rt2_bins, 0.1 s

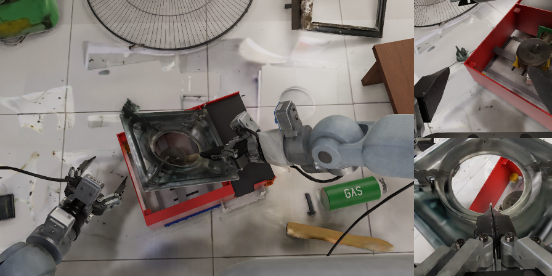R 357 64 246, 8 81 -58, 74 -44 -51, 2. L 335 274 223, 75 -33 -57, -52 -83 -20, 81. Camera 105 62 1183, 30 -1 -96, -2 -100 0

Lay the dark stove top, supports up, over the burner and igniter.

0 128 131 123 121 116 131 255 131 139 128 128 139 134 54
